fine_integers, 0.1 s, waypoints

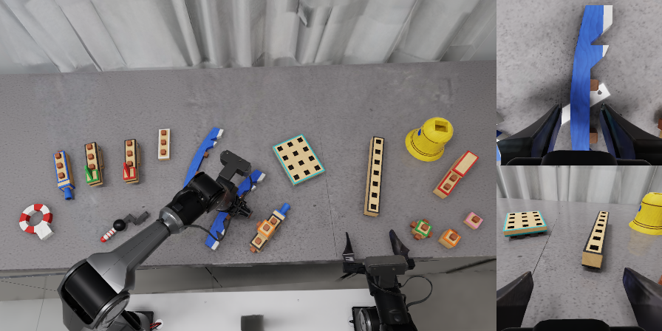R 187 -289 50, 97 0 -25, 2 -100 7, 99. L 292 50 27, 23 -16 -96, -56 -83 0, 43. Camera -6 -8 888, 42 1 -91, -2 -100 -2
18741,-28929,4996,24476,846,18973,9940,29232,5009,2705,28969,-8866,4043,4251

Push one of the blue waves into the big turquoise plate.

18743,-28931,4994,24475,847,18971,9940,29239,5002,1919,29007,-8848,3947,0
